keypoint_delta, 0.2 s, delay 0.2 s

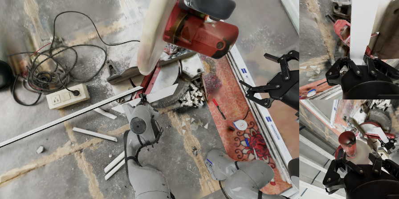R 313 397 137, -34 65 68, -51 48 -72, 88. L -21 858 94, 8 91 41, -33 -37 87, 54. Camera 1068, 0 99 11, 100 0 0

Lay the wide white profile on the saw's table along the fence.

R474453533472482502503502497 L498499562508508477481482548
